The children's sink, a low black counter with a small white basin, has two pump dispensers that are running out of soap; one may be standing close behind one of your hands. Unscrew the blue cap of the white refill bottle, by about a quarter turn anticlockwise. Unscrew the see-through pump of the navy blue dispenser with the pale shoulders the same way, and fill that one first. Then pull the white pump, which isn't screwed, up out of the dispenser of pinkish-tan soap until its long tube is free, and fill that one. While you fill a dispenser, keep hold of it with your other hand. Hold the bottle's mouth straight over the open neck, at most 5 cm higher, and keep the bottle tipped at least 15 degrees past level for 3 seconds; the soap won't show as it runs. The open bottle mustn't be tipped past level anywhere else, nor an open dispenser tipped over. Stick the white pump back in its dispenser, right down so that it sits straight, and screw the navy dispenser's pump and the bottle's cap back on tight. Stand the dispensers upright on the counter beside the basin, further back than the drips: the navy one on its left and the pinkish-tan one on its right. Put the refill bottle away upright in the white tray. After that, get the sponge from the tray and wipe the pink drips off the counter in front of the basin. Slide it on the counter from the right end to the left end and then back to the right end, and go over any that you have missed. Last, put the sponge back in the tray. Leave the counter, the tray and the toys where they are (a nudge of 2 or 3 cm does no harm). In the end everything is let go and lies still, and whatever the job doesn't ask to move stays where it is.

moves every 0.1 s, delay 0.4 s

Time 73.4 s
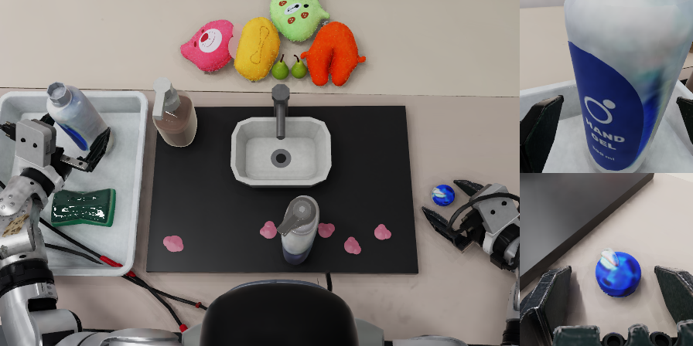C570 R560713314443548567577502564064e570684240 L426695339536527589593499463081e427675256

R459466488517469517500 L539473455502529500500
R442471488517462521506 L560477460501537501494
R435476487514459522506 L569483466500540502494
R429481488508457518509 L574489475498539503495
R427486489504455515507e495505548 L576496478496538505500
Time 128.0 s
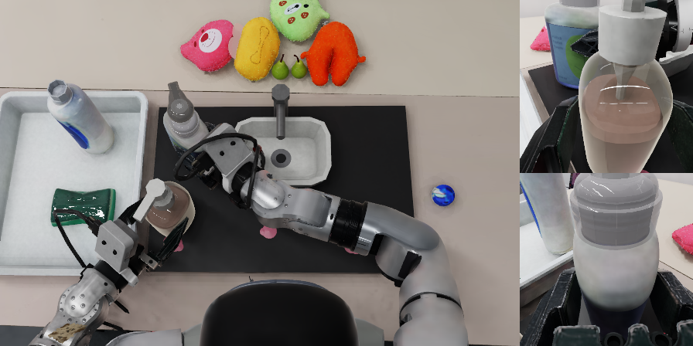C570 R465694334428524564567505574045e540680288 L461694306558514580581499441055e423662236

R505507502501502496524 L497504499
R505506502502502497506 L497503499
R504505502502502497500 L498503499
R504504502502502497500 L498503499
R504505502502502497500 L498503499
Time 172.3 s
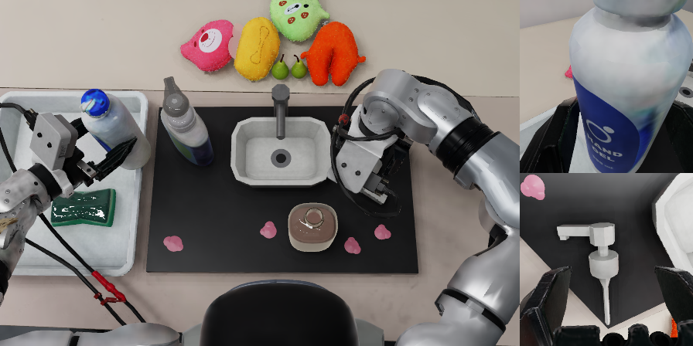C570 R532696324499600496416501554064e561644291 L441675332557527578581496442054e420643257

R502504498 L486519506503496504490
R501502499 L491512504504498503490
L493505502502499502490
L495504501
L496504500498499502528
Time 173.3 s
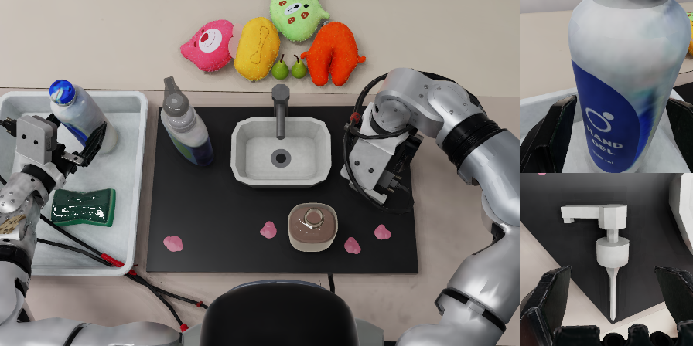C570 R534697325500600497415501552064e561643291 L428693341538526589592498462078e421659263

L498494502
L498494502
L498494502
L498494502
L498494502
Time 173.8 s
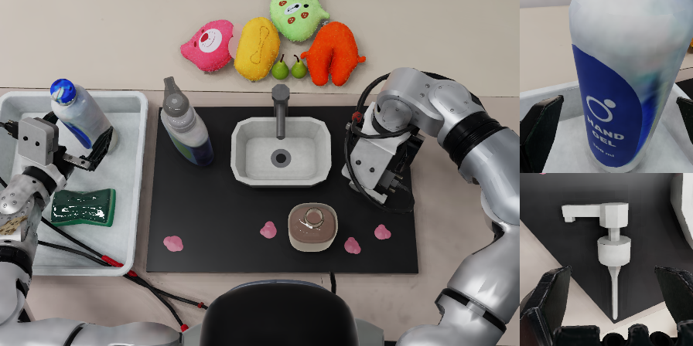C570 R535697325499600497415501553064e561642291 L427694341537526589593498462081e421658262

L498494502
L498495502
L498495502
L498495502
L493490489
L488485477
L490483468501506499500
L495481469502512498500
L511485464502526498500
L527488459501537499500
L544492459501544500500
L557497460500546501500
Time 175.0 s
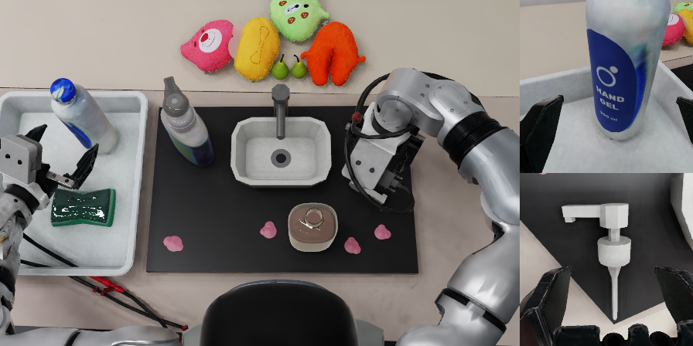C570 R535697325499600497415501553064e561642291 L423690330542528587590499457081e420654258

L568501469501547501500
L574504476501547500500
L575508481499541499500
L573511482498534500500
L573510479498524500500
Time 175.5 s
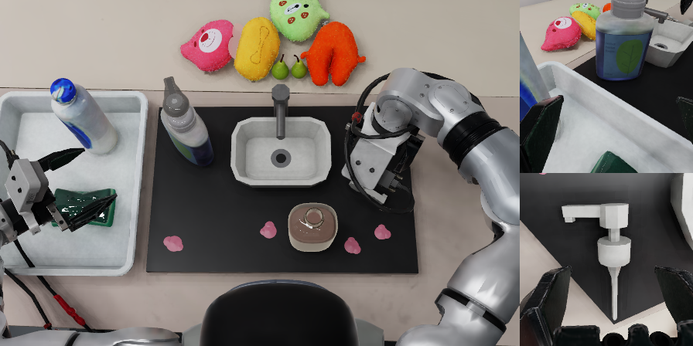C570 R535697325499600497415501553064e561642291 L443687314586524546547499412081e420654259

L573508476499517500500
L569505473499511500500e505513505
L566503473499508500500e507516506
L550501479500505501500
L537500485501504501500
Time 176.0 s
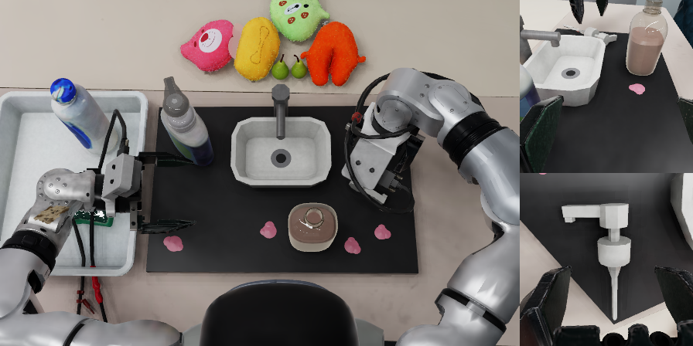C570 R535697325499600497415501553064e561642291 L476690307597522501501499400081e423661267

L520499491
L510499494
L504498497
L503498498
L502498498
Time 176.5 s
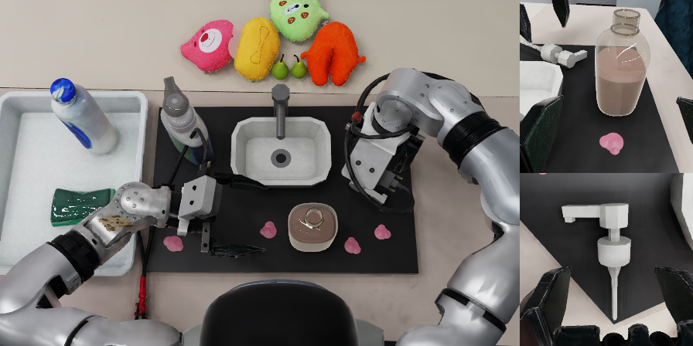C570 R535697325499600497415501553064e561642291 L496691299597523494494498400081e425665269

L502497498
L503497498
L502497498
L502497498
L502497498
L502497498
L502497498
L502498498
L502499499
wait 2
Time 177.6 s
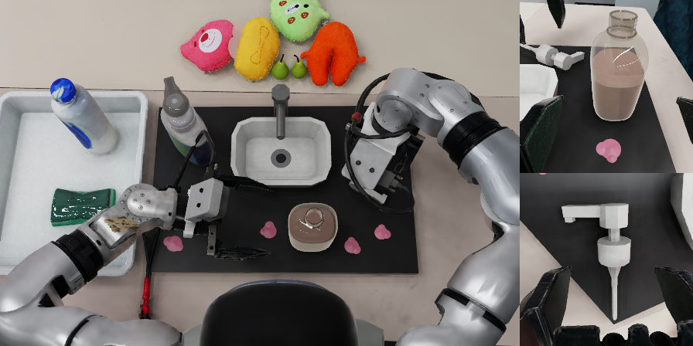C570 R535697325499600497415501553064e561642291 L497691299597523493494498400081e426666269

R499513501 L512502499
R498526502500501500500 L523504498
R499532502 L529507497
R501528503 L529509497500501501500
R502516502 L525509498
R503507502 L521508498
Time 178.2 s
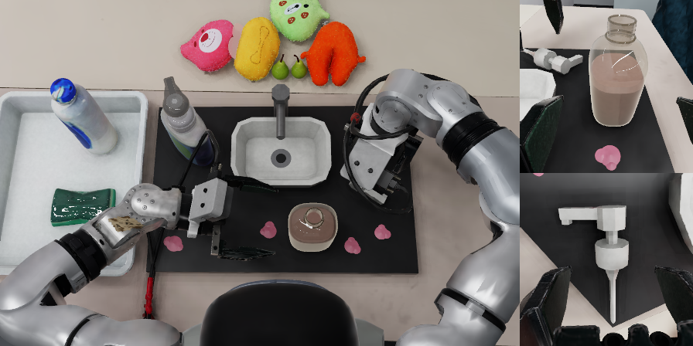C570 R533701325498600496415500553064e560643292 L501691299597522493493498400081e427667271

R503502501501501499460 L511507500
R503502500500501499460 L504504501
R502502499500500499466 L500503501500500501460
R503502499500500499484 L501501501500500500460
R503502499500500499484 L501501500500500500472
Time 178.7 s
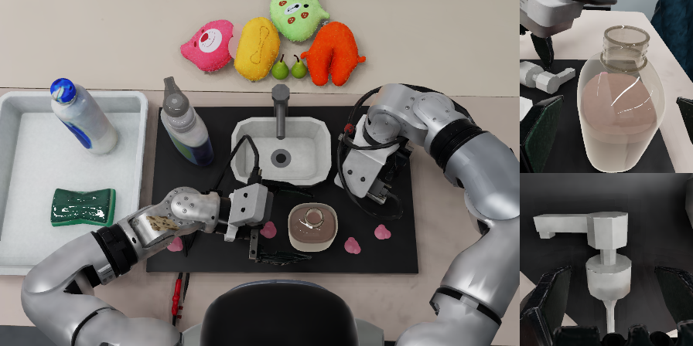C570 R533708326499600497416500554050e558647293 L512694297597522491491498400081e432672275

R502502499500500499484 L501501500500500500484
R502502499 L501501500501500500484
R502502499 L501501500500501500484
R501489498498502500490
R501476498496504502490
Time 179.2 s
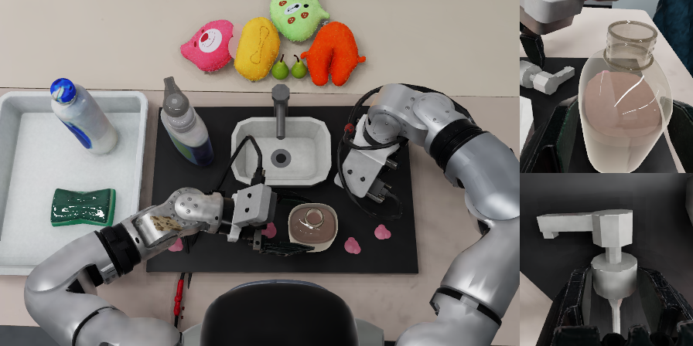C570 R533708326498600497416500554032e559647293 L512694298597522492492498400056e433672275

R490463490487514510490 L500500500
R479456483481524517490 L500499500
R471450475477529524490
R467445471476530527490
R465442468476526532490
R464439467477523534490
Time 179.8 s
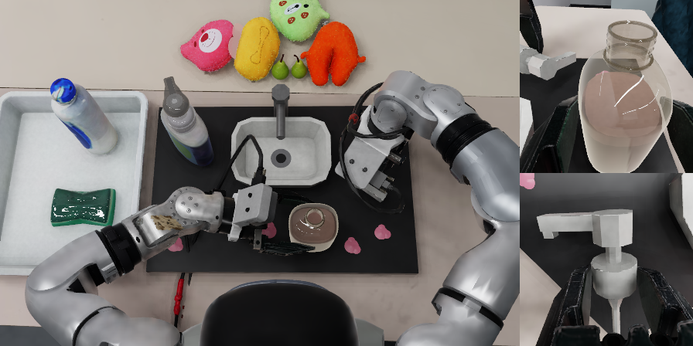C570 R531698323490598486425502566032e561644291 L512694298597522491491498400056e433673275

R466439467479519538490
R468439468481515540490
R472443470483511543490
R476447471484507544490
R481457477486504542490
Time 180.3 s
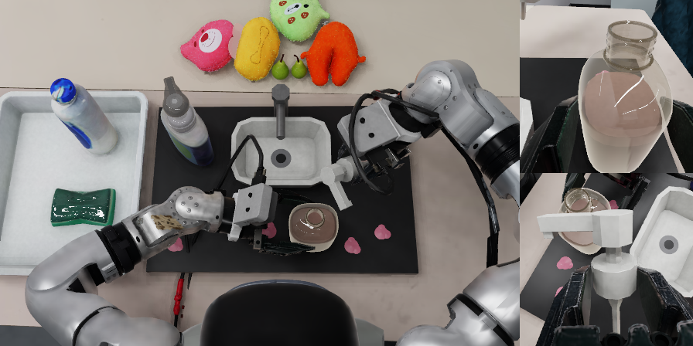C570 R519674310439574470458502591032e569640283 L512694298597523491491498400056e433672275

R486464481488503540490
R492479489493503530490
R497489494496503521490
R499495498499501511490
R499497499500500505490
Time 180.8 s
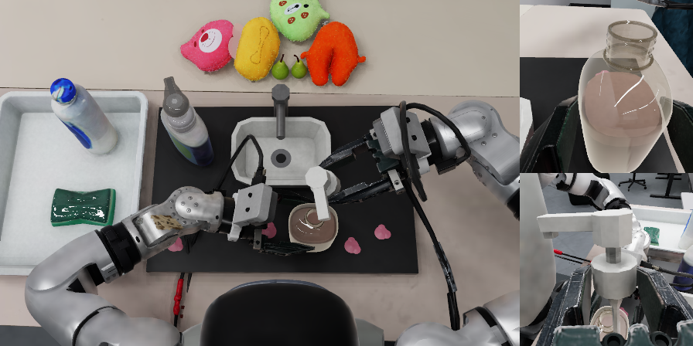C570 R509656299406517469469504595032e576642274 L512694298597523491491498400056e433672275

R499498499
hold
hold
R500506499498500501490
R499512498 L501499500
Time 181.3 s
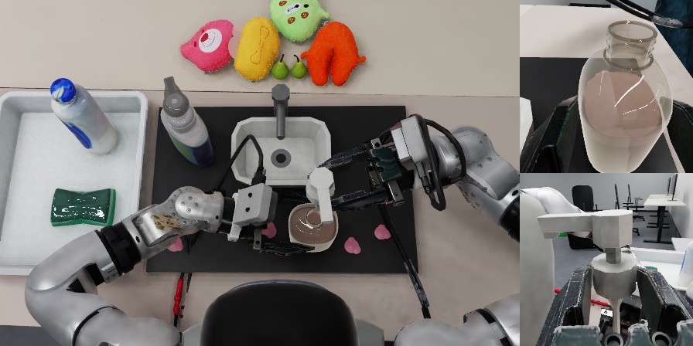C570 R508653298404499471471502596032e577645273 L512694298597523491491498400056e433672275

R499517498
R499519499
R500524499
R500529500
R501537500
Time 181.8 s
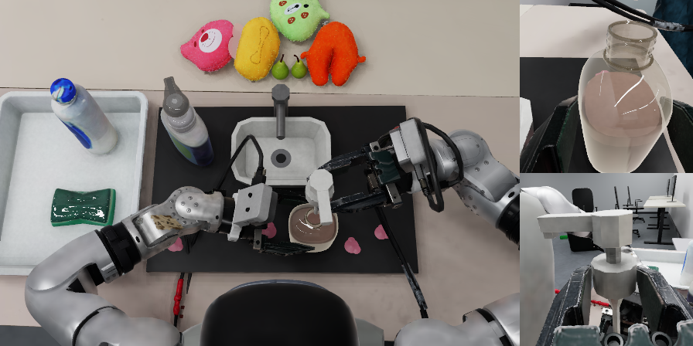C570 R508656297404497471471504596032e577647274 L512694298597523491491498400056e433672275

R501543500
R501537500
R502529500
R502522500
R502520499
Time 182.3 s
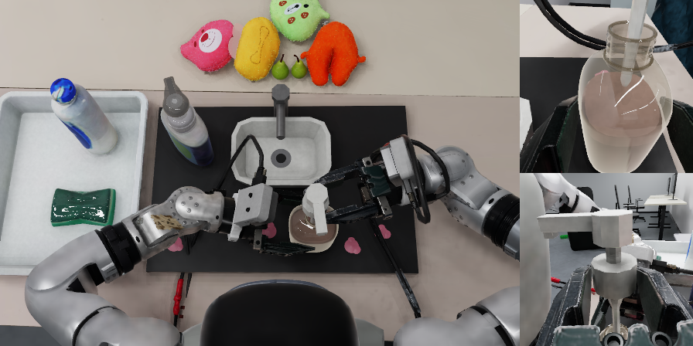C570 R508670298404497471471505596032e575654277 L512694297597523491491498400056e433672275

R501518498
R501517498
R500516498497500497490
R500516498495500496490e500509496
R500511498494500496490e501506496
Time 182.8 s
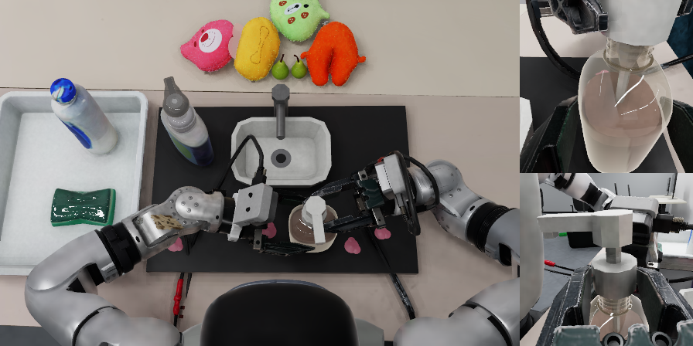C570 R508679298404495471471500596032e573661279 L512694298597523491491498400056e433672275

R500499498
R500500498
R500500498
hold
hold
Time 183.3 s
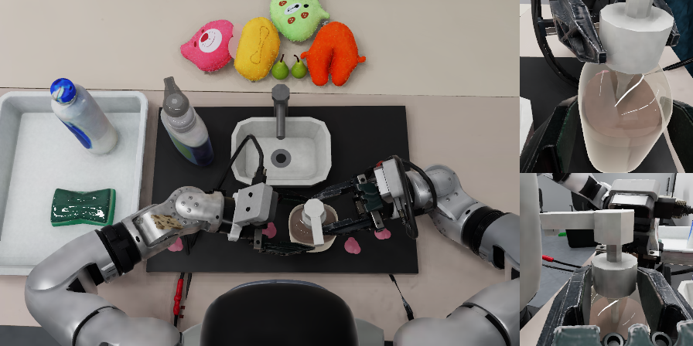C570 R508683298404497471471503596032e572663278 L512694298597523491492498400056e433672275

hold
hold
hold
hold
hold
R499500499500500500533
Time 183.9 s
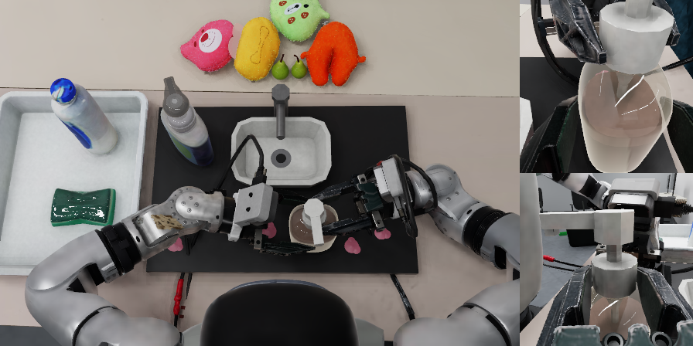C570 R508683298404497471471504596032e573663278 L512694298597523491491498400056e433672275

R499500499500500500533
R500500500500500500523
R501500501500501500505
R515500506
R530501510
R544498519502507499500 L500487500
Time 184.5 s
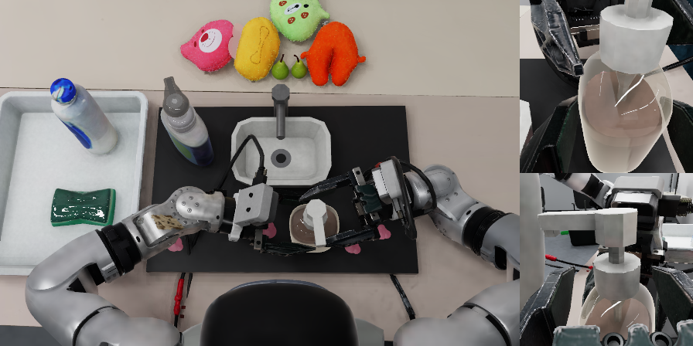C570 R508683297405498470470504595062e573663278 L512694297597522491491498400056e433672275

R549496523504512497500 L500474501500499501490
R552491528507520493500 L511463513499493500490
R553488531509526490500 L523462525499488499490
R554486532510530488500 L532473539498482500490
R554485533510530488500 L534484548498479501490
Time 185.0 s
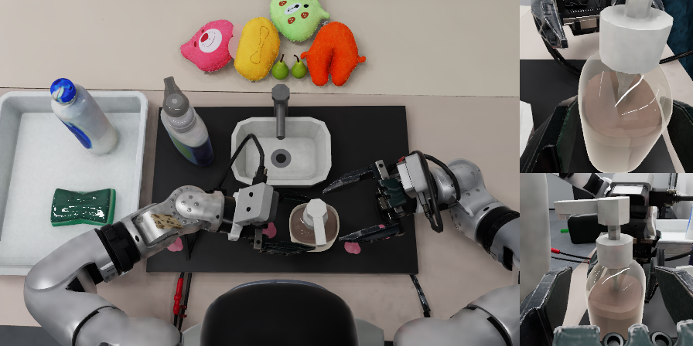C570 R520683301403501475475503597062e575661275 L512690298597523491491499400055e434671278

R555485533511530487500 L531499557498471501490
R556485534511531487500 L526509563498465502490
R554485533511530487500 L519523559499463502490
R553486531511528488500 L514533554500463502490
R543489524509522490500 L506536537502473502490
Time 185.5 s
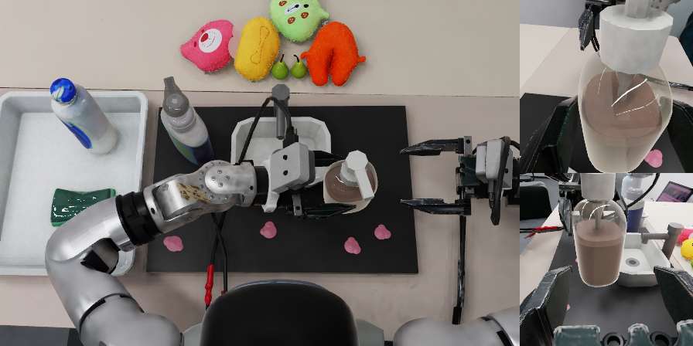C570 R543678314403520515514491599062e580652267 L527679313596522515516499401055e442670286

R535491518507518492500 L500533523502482502490
R521493510504511495500 L497525512503492502490
R512495505502506497500 L499519505502497501490
R507497502501503498500 L500509502e504507494
R506498501 L500508500e503506495
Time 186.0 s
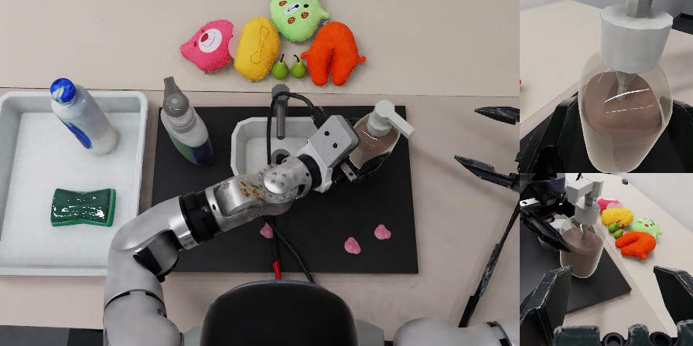C570 R562674326419530551545475586062e581649264 L534692331579525555557498418055e457677288

R506497501 L499508500500500503527
R506497501 L499508500499500503527
R506497501e501504497 L499507499499500502519
R506497501e501504497 L499507499
R505495502 L499507499
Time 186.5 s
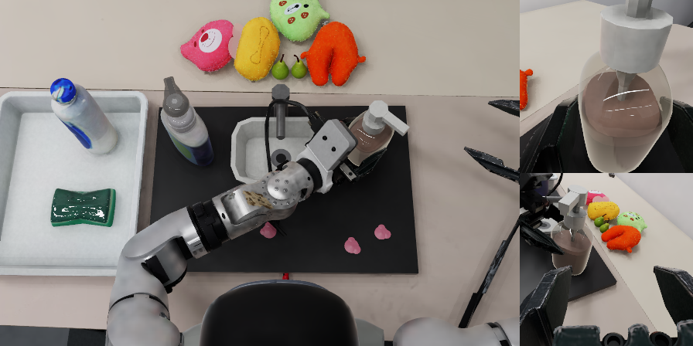C570 R563673327422531554547473584062e581648263 L534694333578522558560500420062e458680286

R503493503503501500500 L500506499
R504497502 L500506499
R505499501 L500506499
R506498501 L499506499
R505498501 L499506499
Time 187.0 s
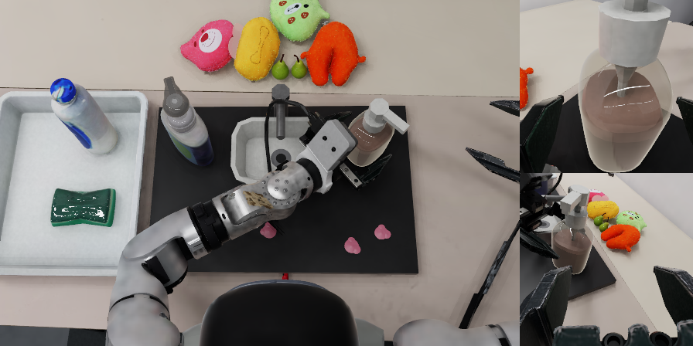C570 R564673327422531554547472584062e581649263 L534695333578522558560499420080e459681285

R505498501 L499506499
R505498501 L499506499
R505498501 L499506499
R505498501 L500505499
R505498501 L500504499
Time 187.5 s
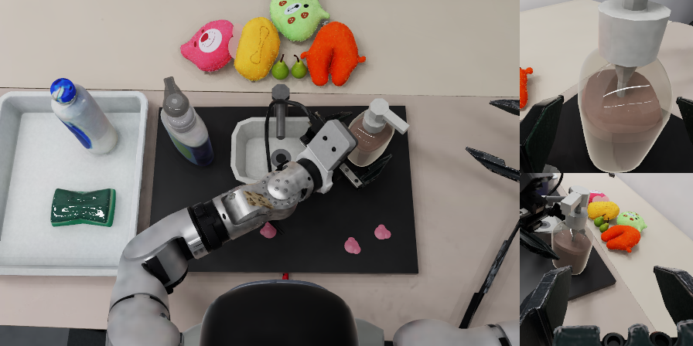C570 R564673327422532554547472584062e581649263 L534695332578522558560499420080e459681285

R504498501 L500503499
R503498501 L500502499
L500502499
hold
hold
hold
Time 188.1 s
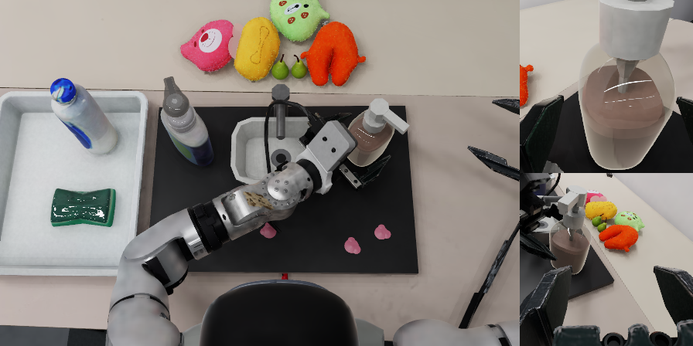C570 R564673327422531555548472583062e581649263 L533696333578523558560500420080e459681285

hold
hold
hold
hold
hold
L490496492
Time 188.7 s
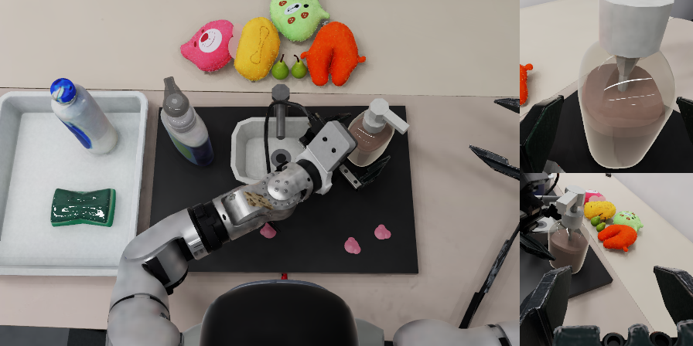C570 R565672327423531555548472583062e581649263 L533696332578524558560500420080e456681285

L480491484
L473487477500503500500
L472484474499506499500
L461484469500515497500
L453484463501523495500
L445482464502527493500
L445478467502528493500
L440478475501525496500
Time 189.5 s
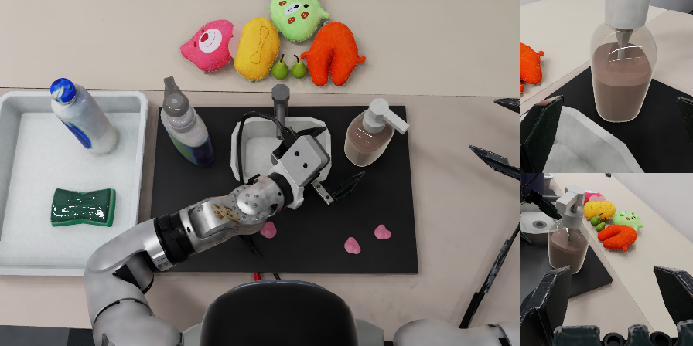C570 R565672327423531555548472583062e581649263 L520694323581527552554500416080e443677279

L435480482501522500500
L431484490500518506500
L428487496499515511500
L425495503499510520500
L424500508500506527500
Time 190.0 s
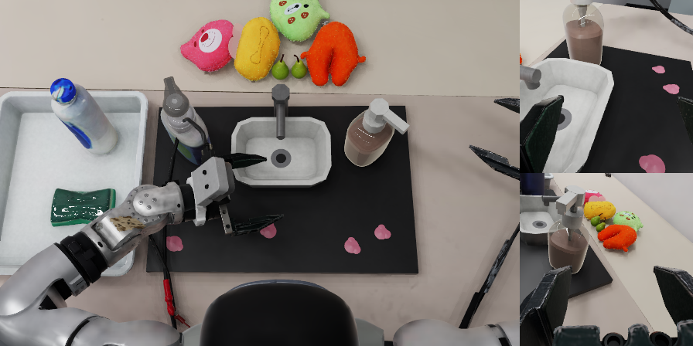C570 R565672327423531555548472583062e581649263 L492689309595525516517498402080e425664268

L423511511500500536500
L422520512499495541500
L422526509498492540500
L421527505497491537500
L424522501498493529500
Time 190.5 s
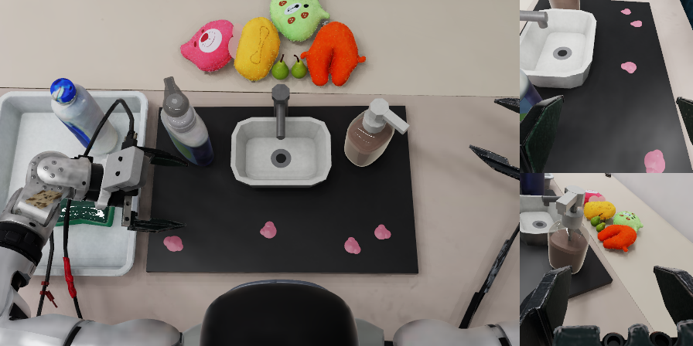C570 R565672327423531555548472583062e581649263 L461688309584554498499498400080e421653265

L428515498499495521500
L444508497500497512500
L457503496501497507500
L474499497501498504500
L485497499501498502500
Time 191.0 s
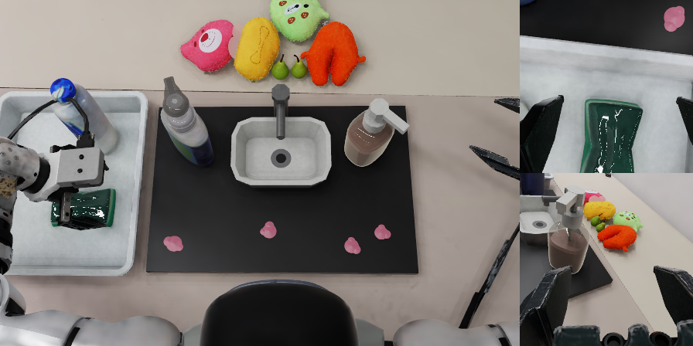C570 R565672327423531555548472583062e581649263 L431699310548587499506496400080e422650267

L493496501
L495497501
L495497501
L496497501502498500500
L495497501502498500500
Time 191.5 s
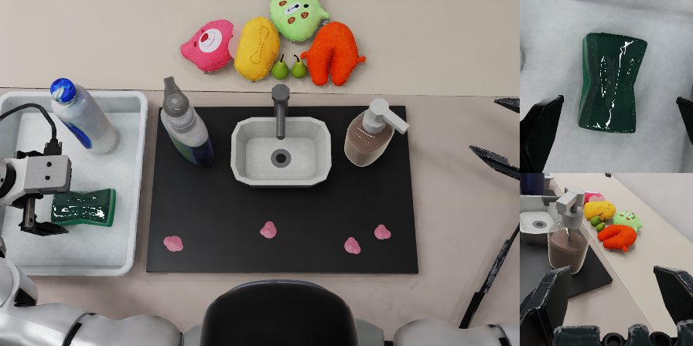C570 R565672327423531555548472583062e581649263 L421700309543590499506495400080e423653270

L496497501
L495497501501497500500
L496497501501497500500
L496497501501497500500
L496497501501497500500
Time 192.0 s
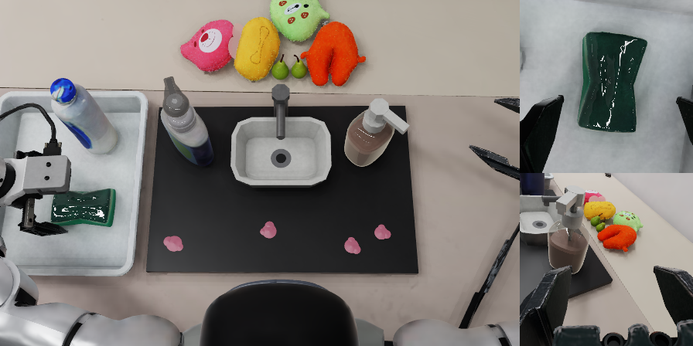C570 R565672327423531555548472583062e581649263 L421700309543590499506496400080e423653270

L495497501502497501500
L499508503502496501495
L503519504501495500495
L504523503500495500495
L503521503501495501500
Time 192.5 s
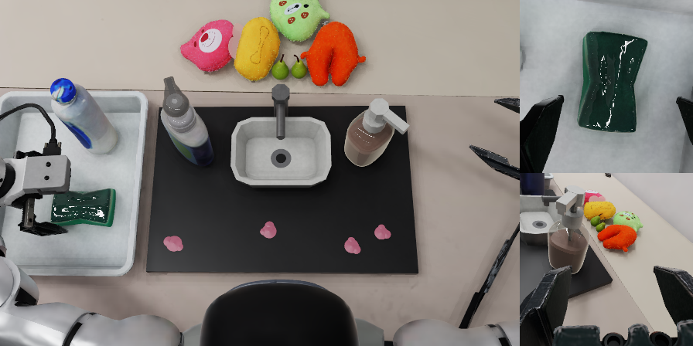C570 R565672327423531555548472583062e581649263 L421700309543590499507496400080e423654270

L498511502501496501500
L497504501
L495500501501498501460
L494499501501498501460
L494499500501498501466
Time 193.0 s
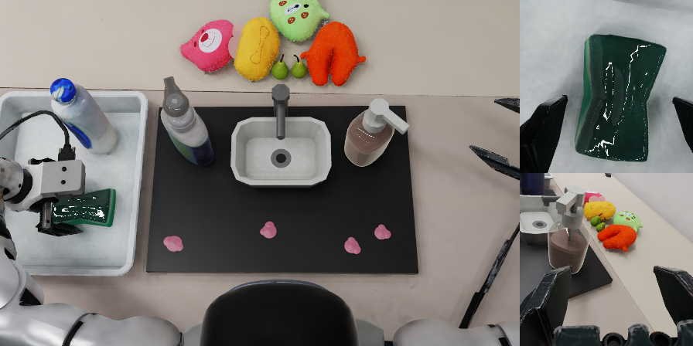C570 R565672327423531555548472583062e581649263 L424708310543590501510496401075e423656270

L494498500501497501480
L495498501501497501480
L494498500501497501480
L494498500
L494498500
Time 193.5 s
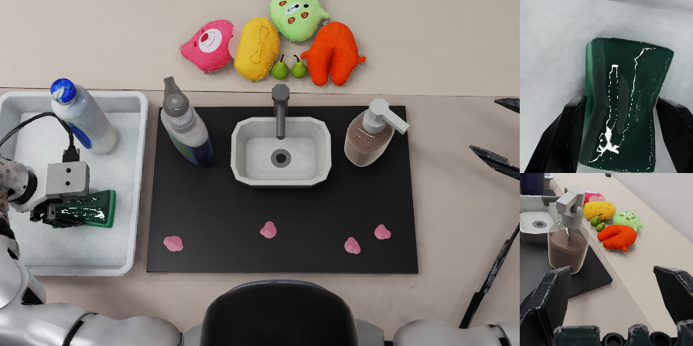C570 R565672327423531555548472583062e581649263 L425709310544590501509496400047e423656270

L494498500
L494498500
L495482500
L496467500
L508449499501498497490
L521440499502498493490
L545456497501500494490
L564477497501502495490
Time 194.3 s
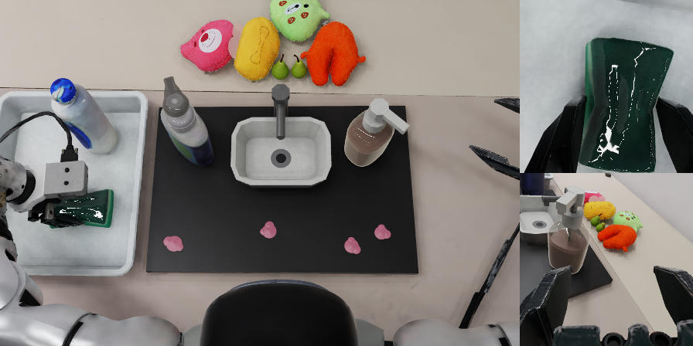C570 R565672327423531555548472583062e581649263 L424705309542591501510496401047e422653268

L575493496501504497490
L574497497501503499490
L573498497501503500490
L572500496501502500490
L570501495500501501490
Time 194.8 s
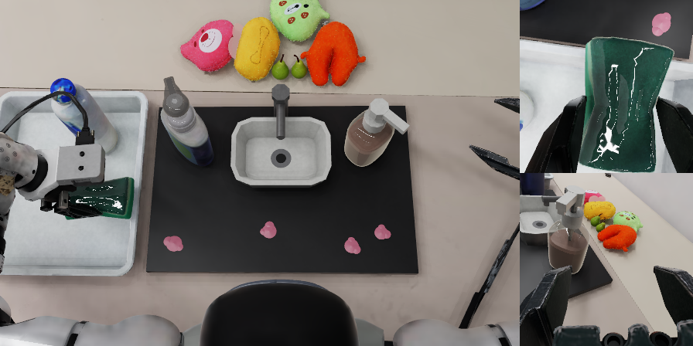C570 R565672327423531555548472583062e581649263 L444690308547588499506496400047e421645265

L568502496500501501490
L566503496499501502490
L564504496499500502490
L563505497499500503490
L562506499500500503490
